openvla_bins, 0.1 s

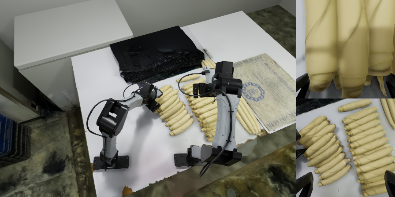R 278 -37 793, -4 2 100, 100 -6 4, 98. L 34 27 1073, 39 15 91, 63 67 -38, 98. Camera 985, 0 -49 -87

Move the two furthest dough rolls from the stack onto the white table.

128 128 128 128 128 128 255 128 128 128 128 127 127 255
